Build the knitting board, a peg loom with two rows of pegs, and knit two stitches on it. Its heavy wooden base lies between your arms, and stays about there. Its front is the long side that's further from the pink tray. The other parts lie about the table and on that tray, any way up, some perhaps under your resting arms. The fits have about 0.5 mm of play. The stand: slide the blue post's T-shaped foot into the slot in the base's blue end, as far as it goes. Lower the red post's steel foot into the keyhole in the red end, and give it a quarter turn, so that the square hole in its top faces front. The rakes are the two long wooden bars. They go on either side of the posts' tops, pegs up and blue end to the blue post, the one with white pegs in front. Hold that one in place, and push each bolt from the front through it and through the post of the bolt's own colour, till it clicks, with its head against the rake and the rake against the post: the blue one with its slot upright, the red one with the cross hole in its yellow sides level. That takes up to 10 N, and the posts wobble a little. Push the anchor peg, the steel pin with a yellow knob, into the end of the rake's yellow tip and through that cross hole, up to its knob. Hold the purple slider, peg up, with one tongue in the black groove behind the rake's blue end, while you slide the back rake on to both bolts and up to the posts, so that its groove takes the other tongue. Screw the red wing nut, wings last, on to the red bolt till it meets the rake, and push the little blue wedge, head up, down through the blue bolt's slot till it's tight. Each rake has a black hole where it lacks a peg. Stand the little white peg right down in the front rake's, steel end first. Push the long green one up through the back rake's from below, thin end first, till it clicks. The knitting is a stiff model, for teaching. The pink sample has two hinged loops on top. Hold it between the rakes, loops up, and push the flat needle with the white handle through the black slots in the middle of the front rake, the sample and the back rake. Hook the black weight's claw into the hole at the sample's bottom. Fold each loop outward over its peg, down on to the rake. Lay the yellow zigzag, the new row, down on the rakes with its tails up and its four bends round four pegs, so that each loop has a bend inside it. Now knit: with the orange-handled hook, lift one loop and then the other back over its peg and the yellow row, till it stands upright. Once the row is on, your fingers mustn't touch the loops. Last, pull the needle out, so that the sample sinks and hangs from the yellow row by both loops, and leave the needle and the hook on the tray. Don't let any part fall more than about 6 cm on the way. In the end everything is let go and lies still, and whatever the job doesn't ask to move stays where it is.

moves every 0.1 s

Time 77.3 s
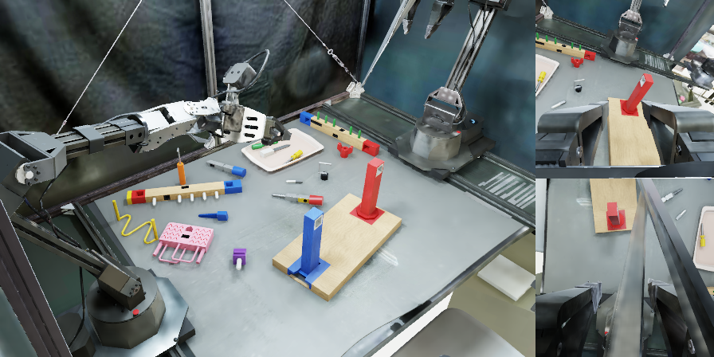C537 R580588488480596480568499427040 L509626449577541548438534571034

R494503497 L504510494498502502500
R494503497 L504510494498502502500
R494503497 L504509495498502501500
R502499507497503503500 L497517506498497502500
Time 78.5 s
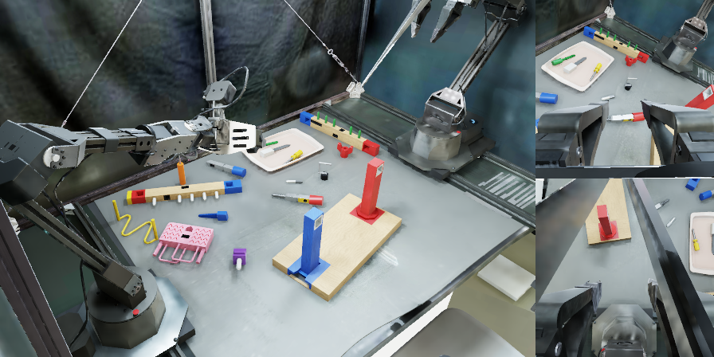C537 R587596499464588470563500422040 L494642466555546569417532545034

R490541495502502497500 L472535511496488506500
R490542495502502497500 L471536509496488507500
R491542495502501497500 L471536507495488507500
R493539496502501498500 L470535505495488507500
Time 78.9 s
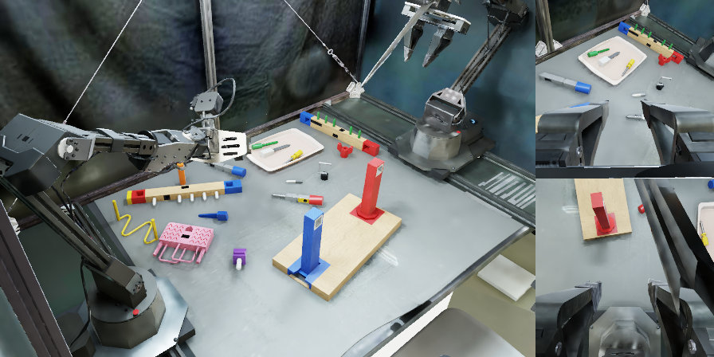C537 R585610498466590472562499422040 L483651471540551576409529529034

R495536498 L469535503495489508500
R496533498 L469535501495489509500
R496522497 L468534499494489509500
R496512497 L468535497494489508500
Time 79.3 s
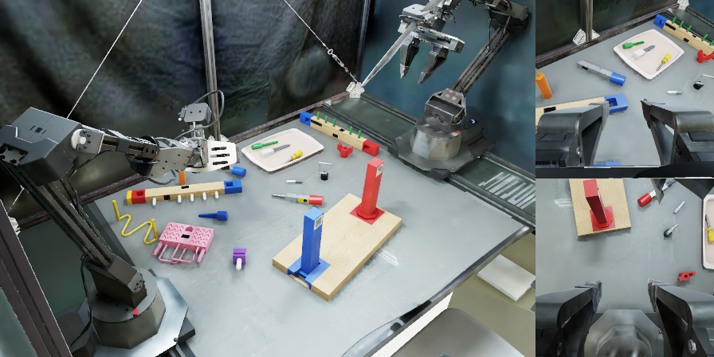C537 R585619498465590473562500422040 L471660473523557579403521513034

R496505497 L467534497494489508500
R496503497 L467534494494490509500
R497503497 L466534492493491509500
R497503497 L467534491493491509500
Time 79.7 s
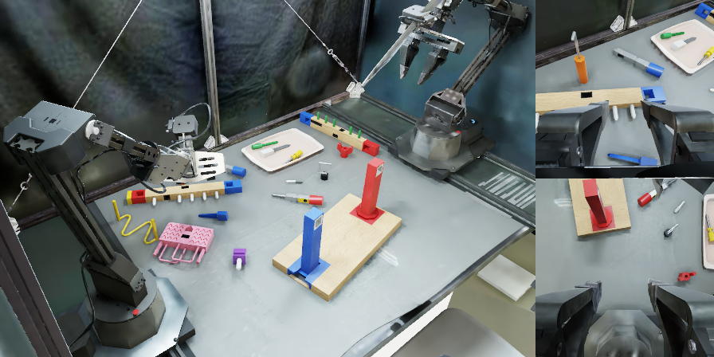C537 R585619498465590472562500421040 L459669473506562578401513497034

R497503497 L469532491493491509500
R496503497 L473529490494493508500
R496503497 L478525490494495507500
R496502497 L483521490495496506500
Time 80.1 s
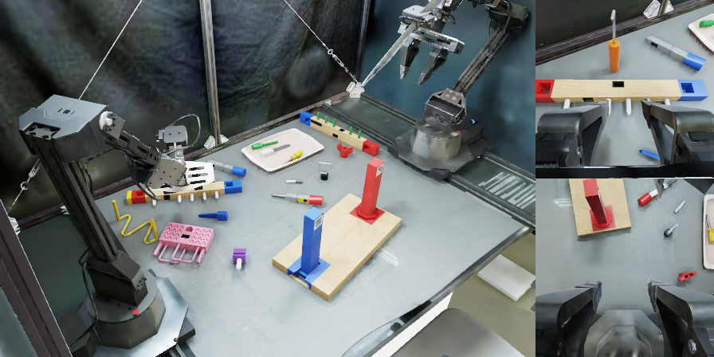C537 R585619498465590472562500422040 L449676472493566575401506486034

R496503497 L490516492496498504500
R496503497 L494516492496500503500
R496502497 L495517493496500502500
R496503497 L495516494497500502500
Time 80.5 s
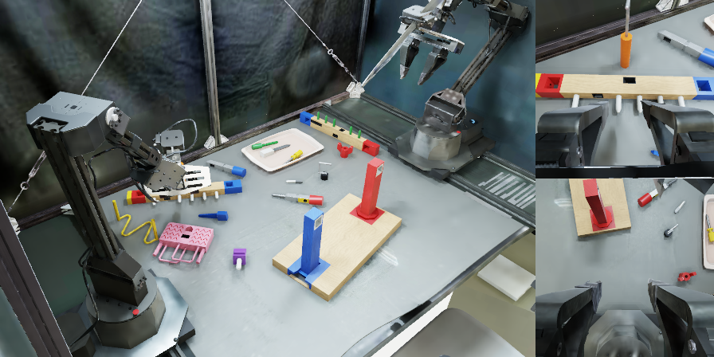C537 R585619498465590472562500422040 L446679472490567573402504483034

R496503497 L496516493496501503500
R496502497 L496515493496501503500
R496503497 L496515493497501502500
R496503497 L496514493497501502500
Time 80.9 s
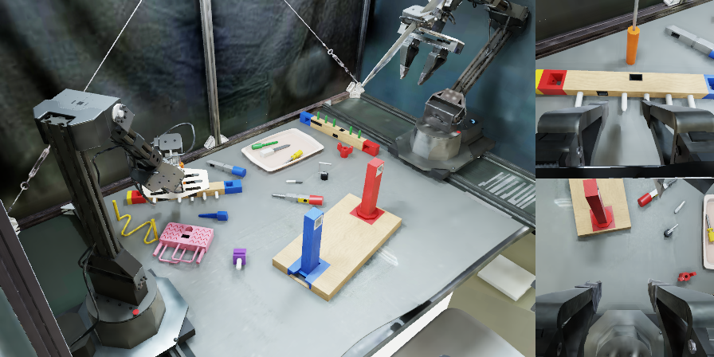C537 R585619498465590472562500422040 L444682472488568572402502481034

R496503497 L497512493497502502500
R496502497 L499510493497502502500
R496503497 L501508493497502502500
R496503497 L502508492497502502500
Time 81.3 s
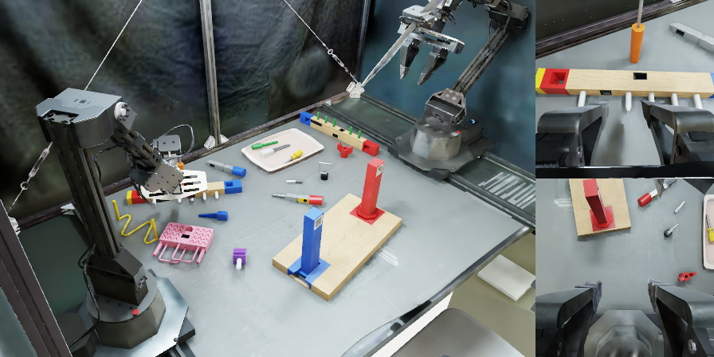C537 R585619498465590472562500422040 L443683472487569572402501481034

R496503497 L502508492498502501500
R496502497 L503507493498502501500
R496503497 L502507493498502501500
R497502498 L502507492497502501500
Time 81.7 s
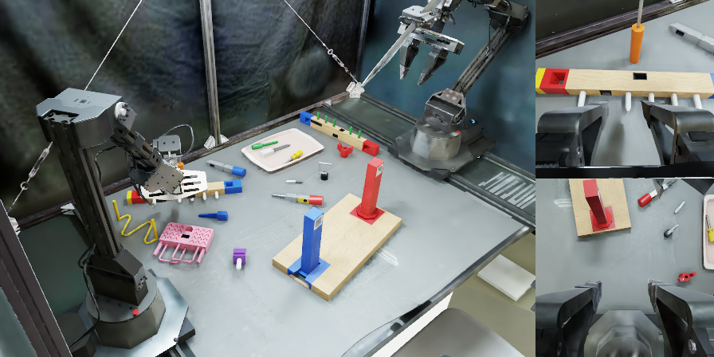C537 R585619498465590472562500421040 L443683472487568572402502481034

R497502498 L502507492497502502500
R497502498 L502507493498502501500
R497502498 L503507493498502501500
R497502498 L503507493498502501500
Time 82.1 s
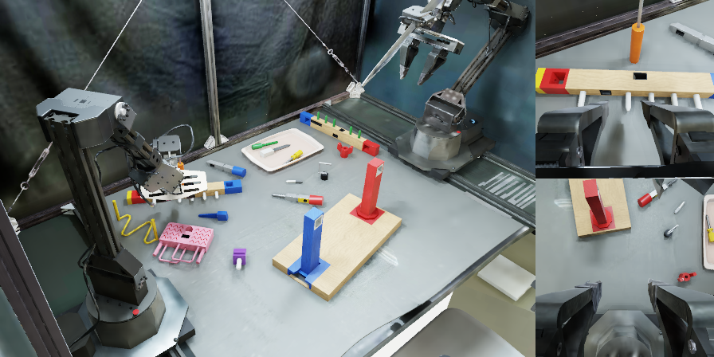C537 R585619498465590472562500421040 L443683472487568572402502481034

R497502498 L502507493498502501500
R497502498 L502507492497502502500
R497502498 L503508492497502502500
R497502498 L503507493497502501500
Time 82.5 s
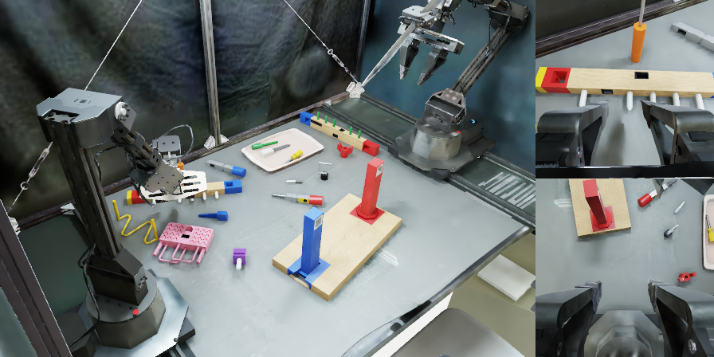C537 R585619498465590472562500421040 L443683472487569571402501480033

R497502498 L503506493498502501500
R497502498 L504506494498503501500
R498502498 L504506494498503501500
L503506493498502501500
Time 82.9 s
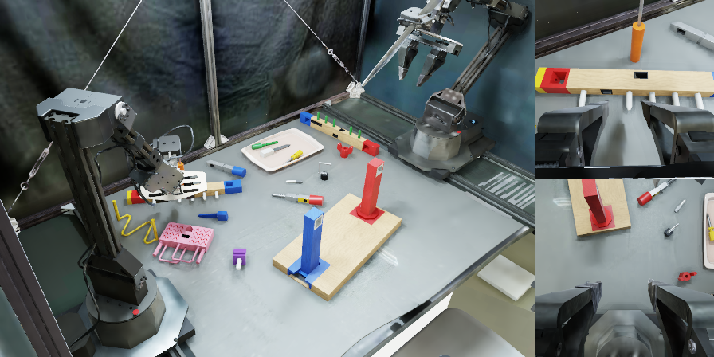C537 R584620498466590473562500421040 L443683472487569571402501481033

L503506493
L503506494
L503506493498502501500
L503506493498502501500
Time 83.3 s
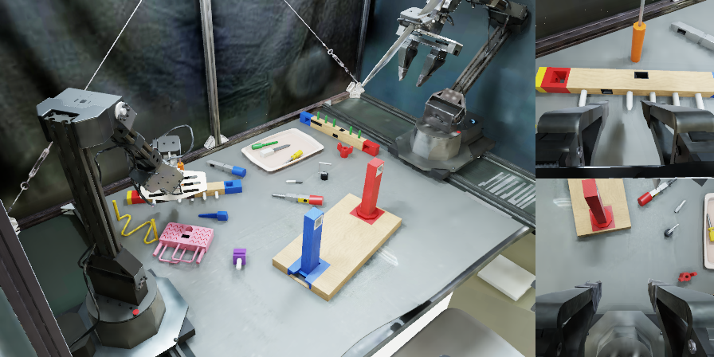C537 R584620498466590473562500421040 L443683472487569571402501481033

L503511499498502501500
L503516503498502501500
L502513503498503501500
L502511504499503502500
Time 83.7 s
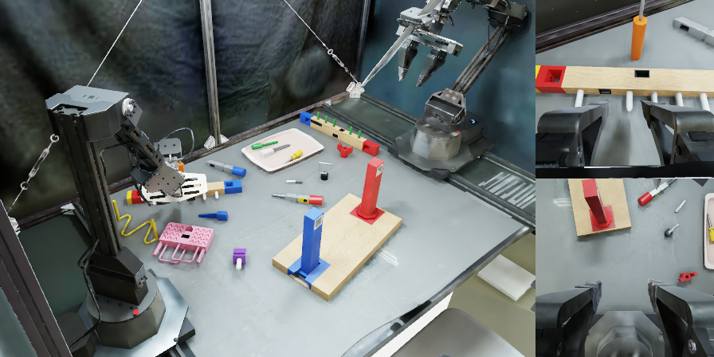C537 R584620498466590473562500421040 L442686474487569571402501481033

L502512504
L502512505
L502509503
L502508502
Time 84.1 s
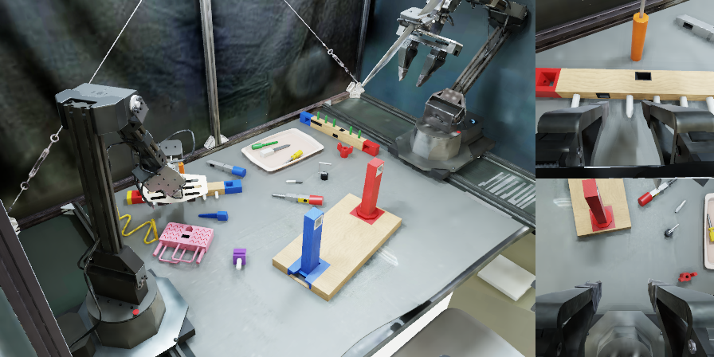C537 R584620497466590473562500421040 L442689476487569571402500481033

L503509502
L502509502
L502509502
L502506501
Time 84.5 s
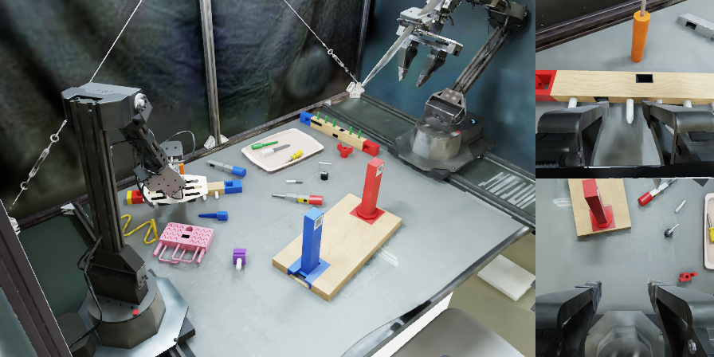C537 R584620497466590473562500421040 L442691478487569571402500481033

L503505498
L503504497
L503503497
L503503497
L504504497
L503504497
L503503496
L503503496
L503503496
L503503496
L503503496
L503503496
L503504495
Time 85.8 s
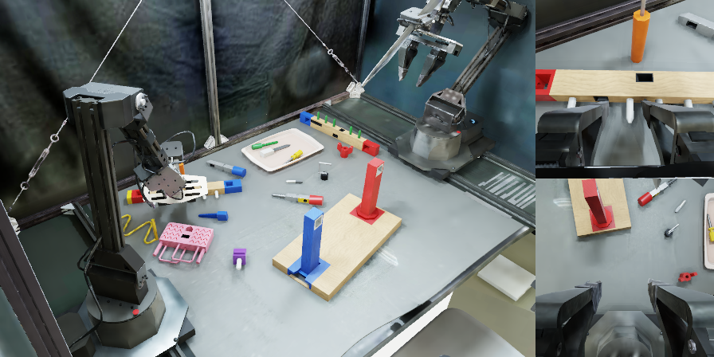C537 R584620498466590473562500421040 L442691478487569571402500482033

L504504495
L503504495
L503503495
L502503496
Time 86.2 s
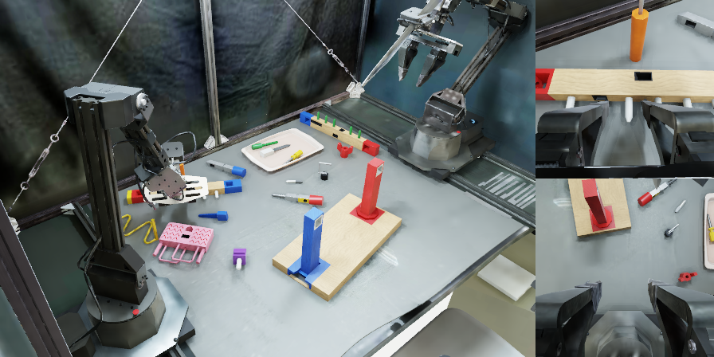C537 R584620498466590473562500421040 L442691478487569571402500482033

L502503496
L501503496
L501503496
L501502496
L502503496
L501503496
L501503496
L501503496
L501503496
L501503496
L501503496498501500467
L501503496498501500467
L502502496499501500482
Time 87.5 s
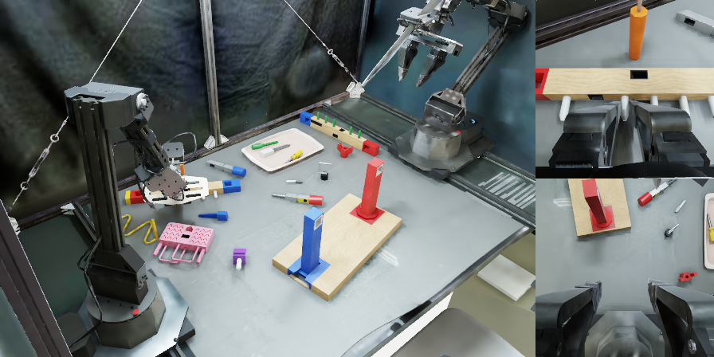C537 R584620498466590473562500421040 L442692478487570571402500482008

L501502497499501500494
L501502497499501500494
L501502497499501500493
L501502497
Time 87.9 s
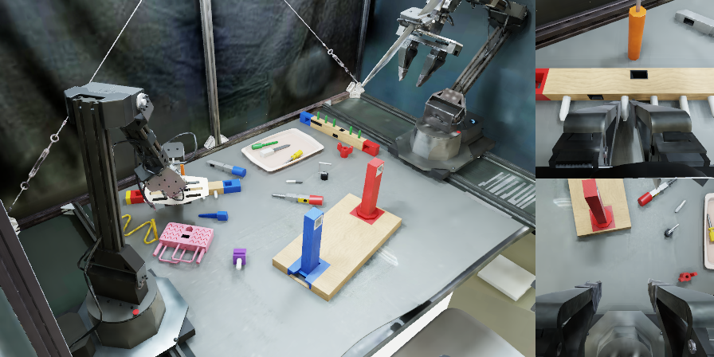C537 R584620498466590473562500421040 L443692478488570571401500483008

L501502497
L500502497
L500502497
L500502497
L500502497
L501502496
L500502497
L500502497
L501502496
L500502497
L500502497
L500502497
L500489497
L499477498499499500494
L500462502504499498494
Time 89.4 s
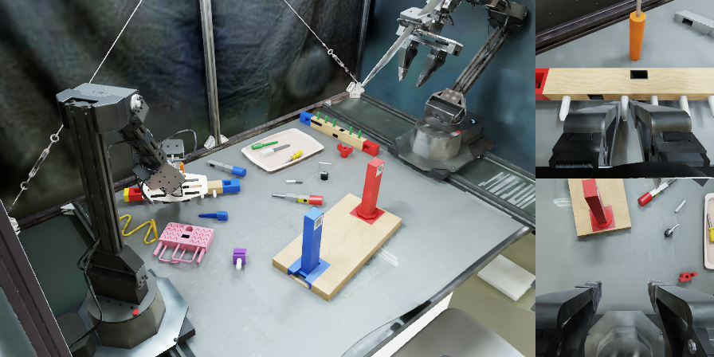C537 R584620498466590473562500421040 L442688477487571570401498484008

L503452508509498496494
L508442512513500494493
L511436513516502493493
L519433512517506493493
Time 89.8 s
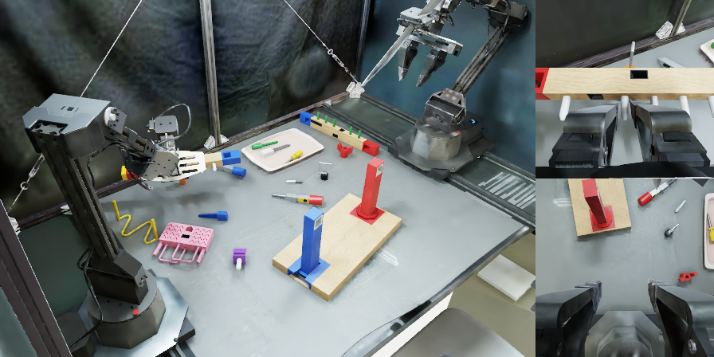C537 R584620498466590473562500421040 L444669480491560579402507484008

L525433511517510493493
L535438507514515495493
L541442505513519496493
L544449502511521499493
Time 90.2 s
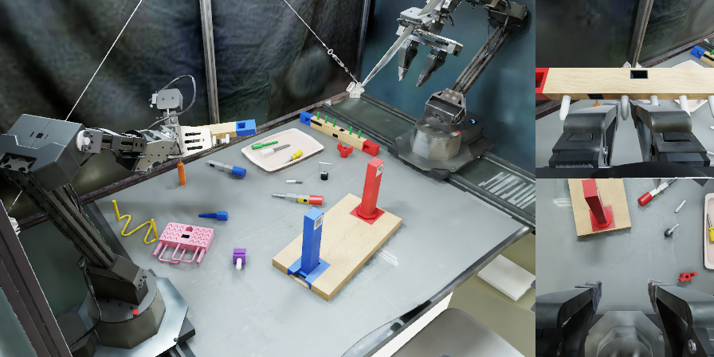C537 R584620498466590473562500421040 L454649482509547588401514503008

L544455499509522501493
L543462496507523504493
L541465494507523505493
L539471492506522507493
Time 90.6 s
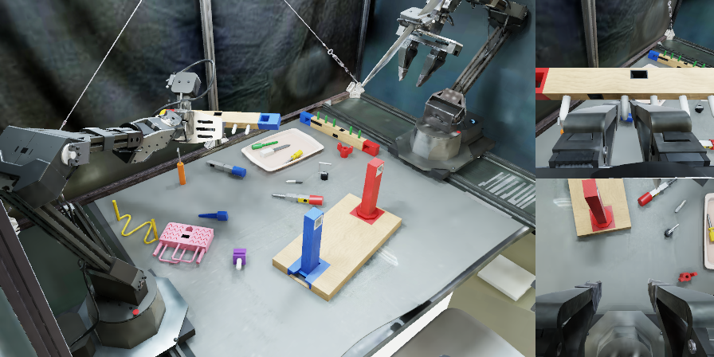C537 R584620498466590473562500421040 L468638480530542586405509529008

L537473491506521508493
L534478490506521510493
L532479489506520510493
L529482489506520511493
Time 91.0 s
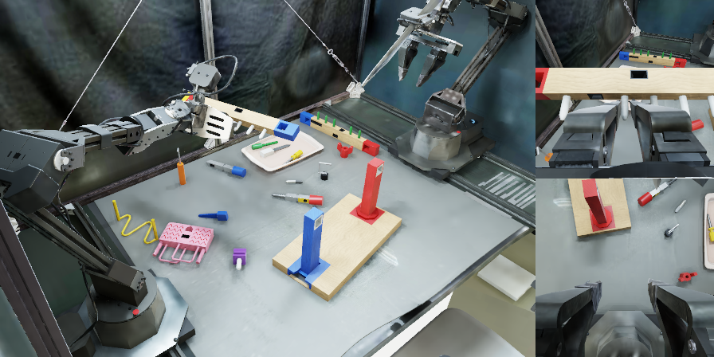C537 R584620498466590473562500421040 L479633476545542578415495552008

L528484489505519511493
L525487489505519512493
L522489489505518513493
L519492489505518514493
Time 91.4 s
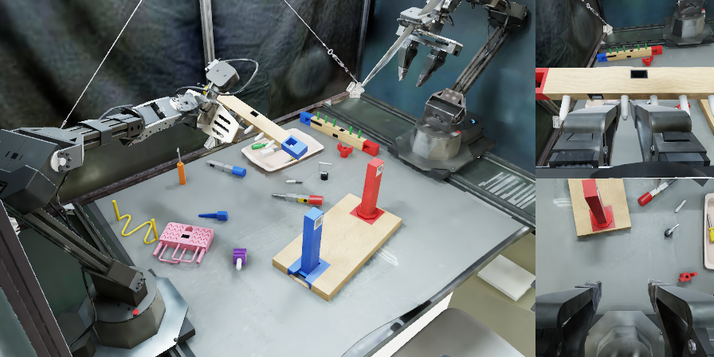C537 R584620498466590473562500421040 L486631472555547569430480569008

L518493489505517514494
L515496490505517514494
L514497491505516515494
L511499492504515515494
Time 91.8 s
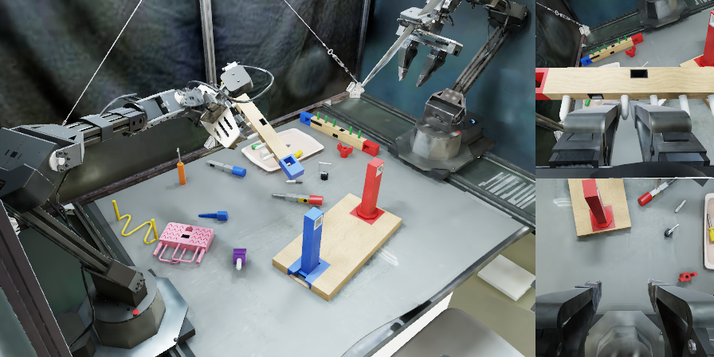C537 R584620498466590473562500421040 L490632468558555560450465579008

L510500492504515515494
L506503494504515516494
L505504495504515516494
L503503496504514517494
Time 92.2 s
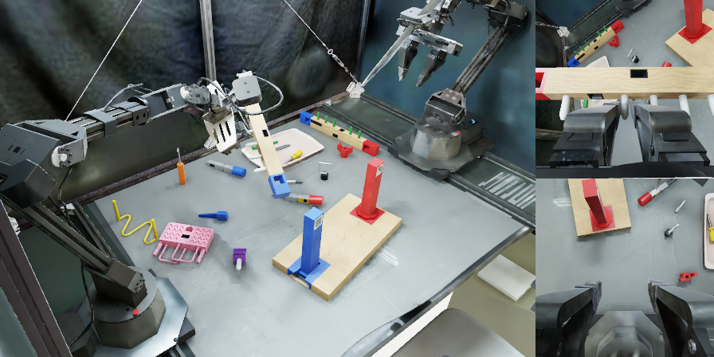C537 R584620498466590473562500421040 L490634465555565553474454585008

L502504496504513517494
L500505498504513517494
L497505499505513517494
L495505501504512518494
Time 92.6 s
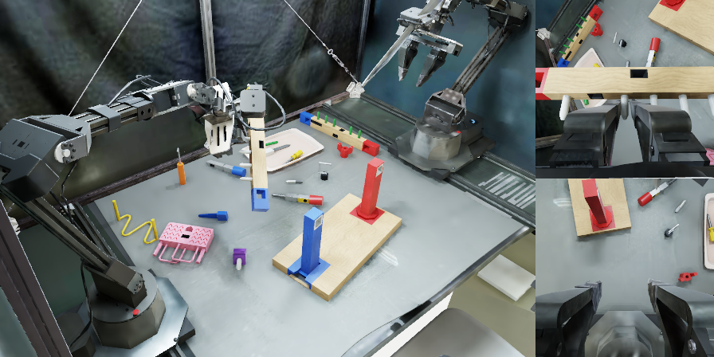C537 R584620498466590473562500421040 L488638464547574548498447585008

L494506502504511518494
L493505503504511518494
L492505504504511518494
L490505506504510519494
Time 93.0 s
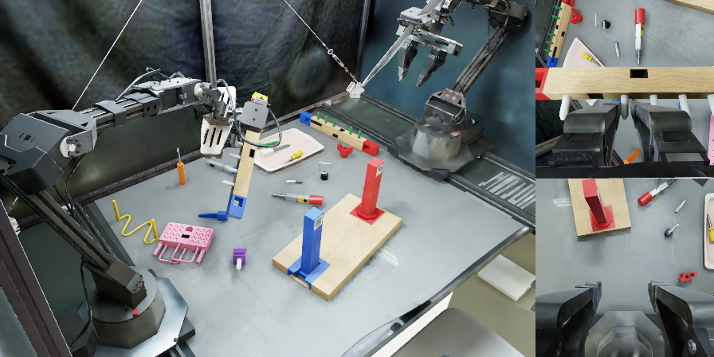C537 R584620498466590473562500421040 L484641465534582546522446581008

L489504508505510519494
L488504509504510519494
L487503510504510519494
L486503510504509519494
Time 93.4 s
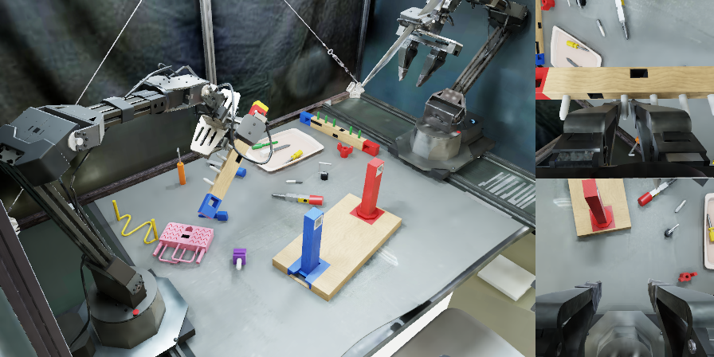C537 R584620498466590473562500421040 L478644468519587546544451575008

L487502511505509519494
L486502513505509520494
L486502514505508520494
L486501515505508520494
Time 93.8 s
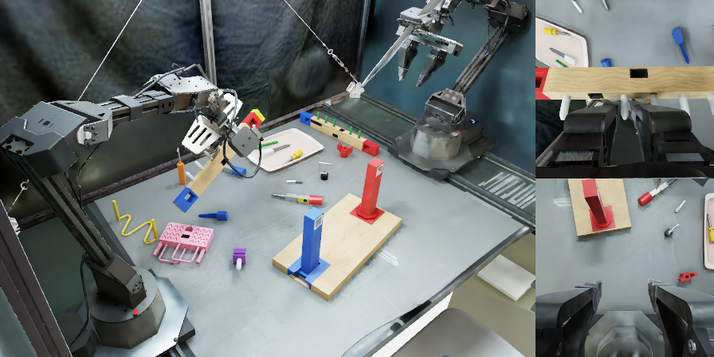C537 R584620498466590473562500421040 L471647471501587549562461568008

L486502515505508520494
L486502517505508520494
L486504517505508520494
L488505518506509520494
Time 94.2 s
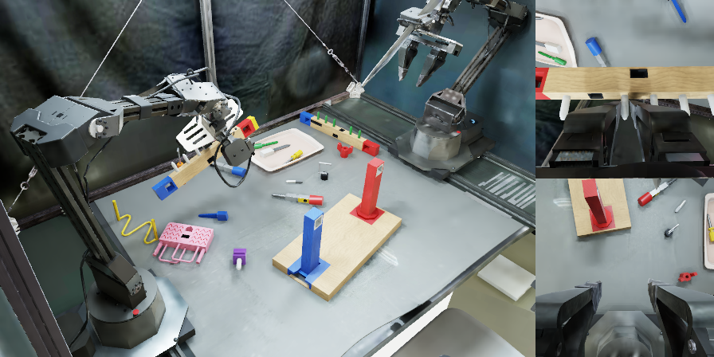C537 R584620498466590473562500421040 L465648477485583554576474560008

L488508517505509521494
L490516516505510521494
L491521515505510520494
L495530511504510516494
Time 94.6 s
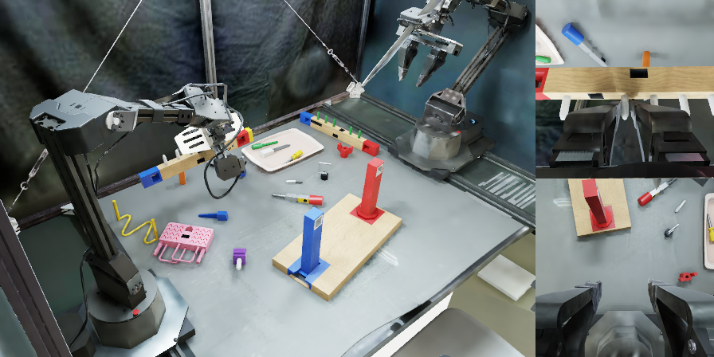C537 R584620498466590473562500421040 L461654483472574561586490550008

L498537506502509513494
L500537503501508510494
L501534499500507506494
L502529497499505503494
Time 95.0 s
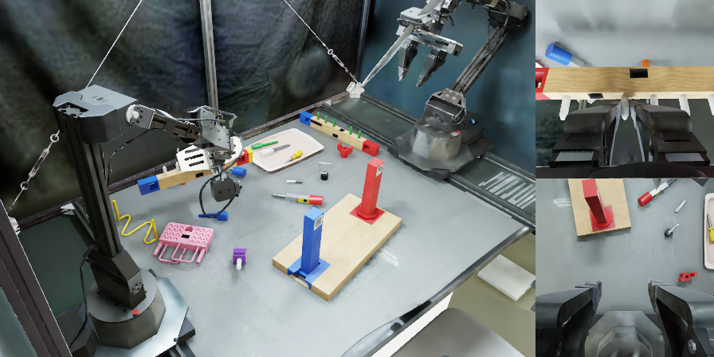C537 R584620498466590473562500421040 L460667484471571565590498543008

L502525496499504502494
L500520496499502502494
L501512497
L500509497
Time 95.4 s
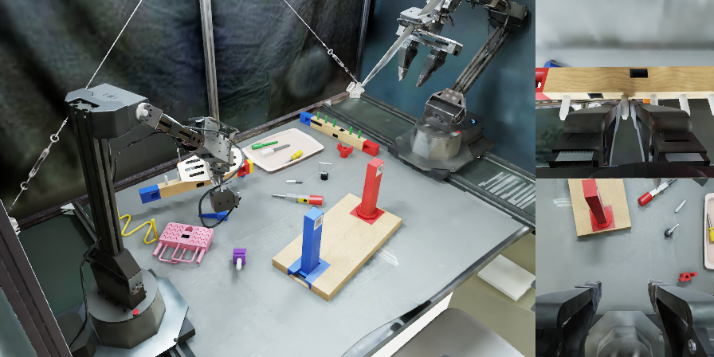C537 R584620498466590473562500421040 L460673483471571564591499541008

L500510496
L502509496499502501494
L502509496
L500509496
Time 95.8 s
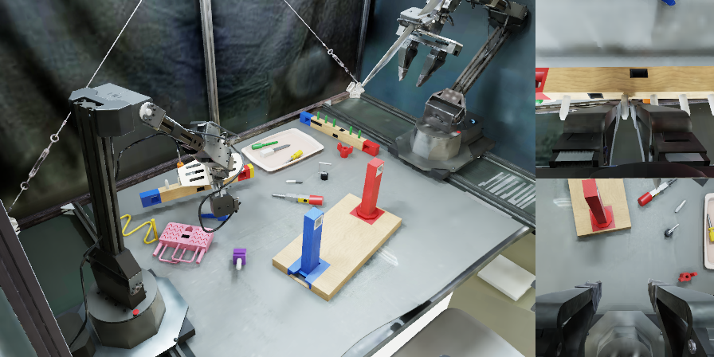C537 R584620498466590473562500421040 L460676483472571564592499540008

L500509496
L501508497499501500494
L501504498
L500502498
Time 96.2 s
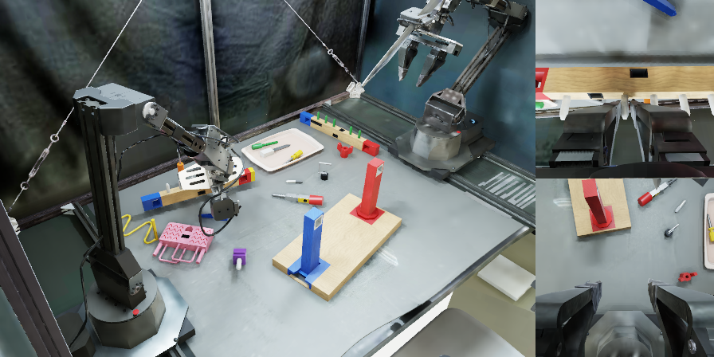C537 R584620498466590473562500421040 L461678482473572564592499540008

L499501498
L499501498
L499501498
L499501498
hold
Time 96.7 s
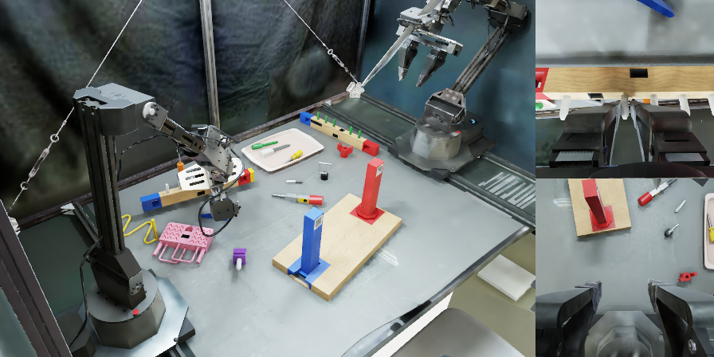C537 R584620498466590473562500421040 L460678482473572564592500540008

hold
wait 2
L502503500
L503506500
L503507500
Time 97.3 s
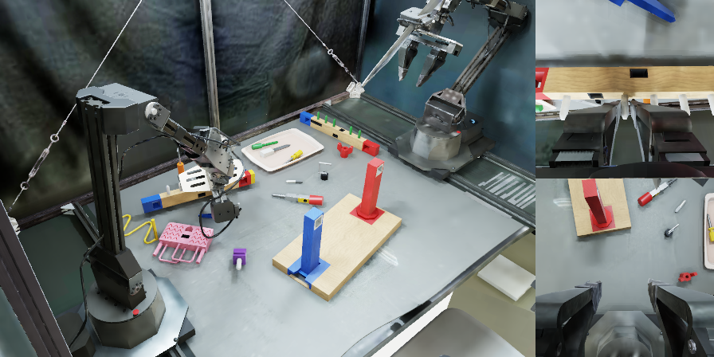C537 R584620498466590473562500421040 L461680482473572564592500540008

L502508500500501500494
L500508501
L500509500
L499506500499501501494
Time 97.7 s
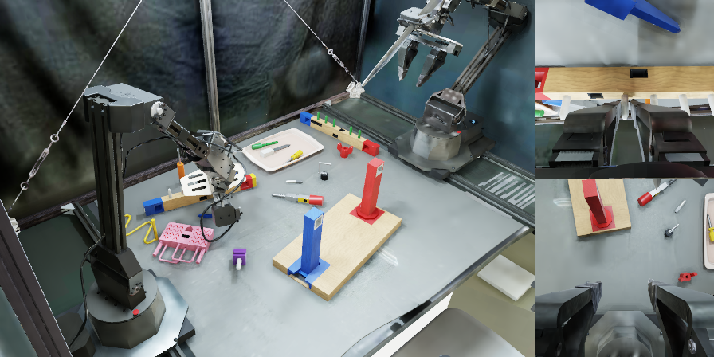C537 R584620498466590473562500421040 L462683482473572564592500539008

L499503501
hold
hold
hold
L500500500500500500521
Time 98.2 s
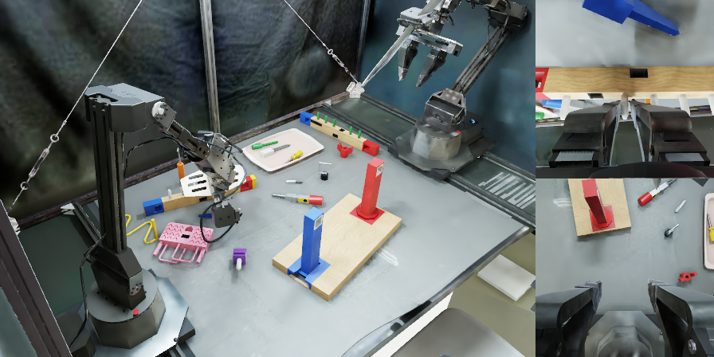C537 R584620498466590473562500421040 L462683482473572564592501538010

L500500500500500500521
L500499500500500500516
hold
hold
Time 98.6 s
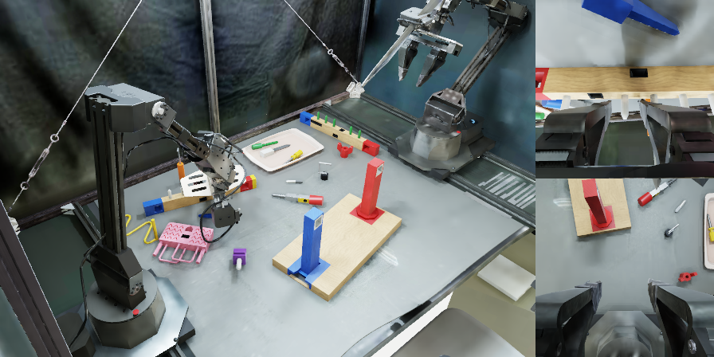C537 R584620498466590473562500421040 L462683482473572564592501538028

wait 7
L503492494
L506485488
L508480483
L508480481
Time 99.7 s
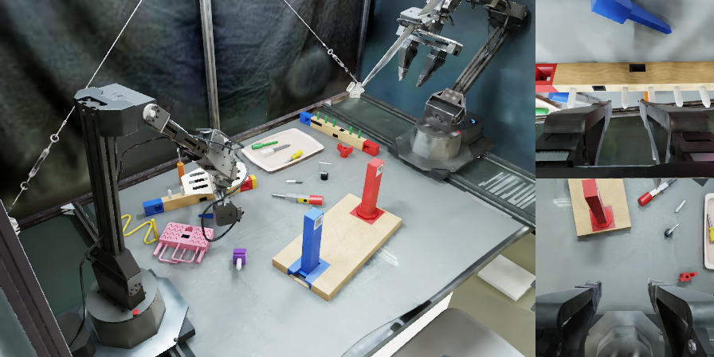C537 R584620498466590473562500421040 L463678478473572564592501538028

L504488486
L502495492
L499499497
L499500498
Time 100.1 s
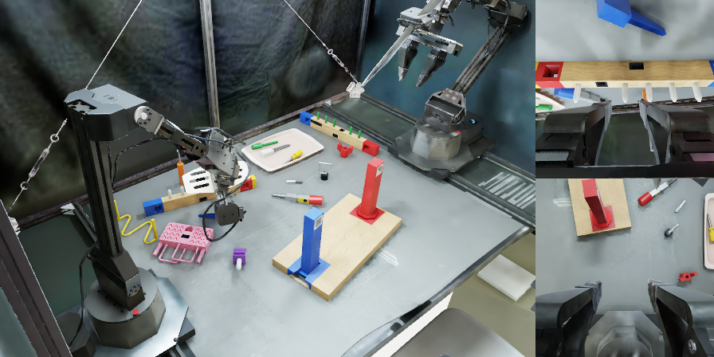C537 R584620498466590473562500421040 L464676476473572564592501538028

hold
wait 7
L499484501501497499517
L497470503501495498517
L493467504502489493509
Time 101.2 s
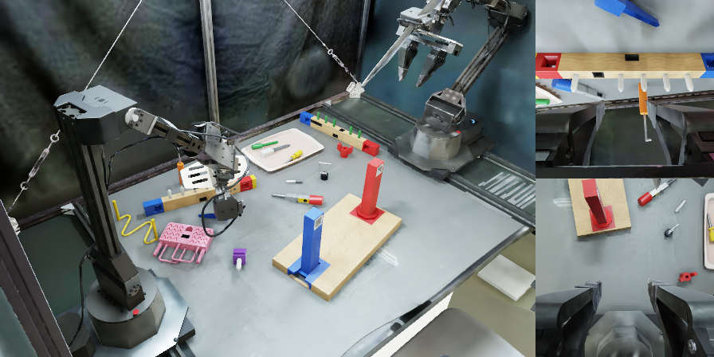C537 R584620498466590473562500421040 L463671475471572563591500542044

L489472503502484489500
L486482502502481488500
L484488502502480487500
L485492501502480487500
